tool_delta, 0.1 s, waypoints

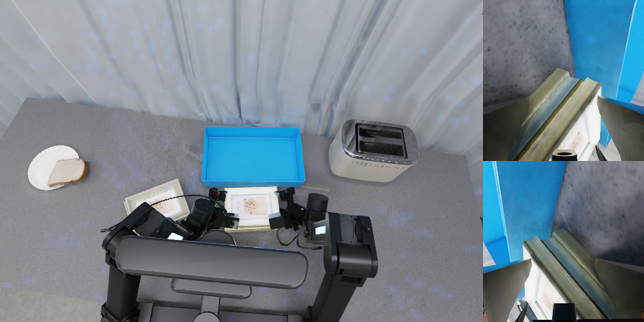R 149 959 311, -51 63 59, 22 76 -62, 72. L -52 958 310, 43 63 65, 18 -76 62, 73. Camera 1000, 1 90 44, 100 -2 0

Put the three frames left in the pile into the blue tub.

R469494501500486502499 L472510498500488498499
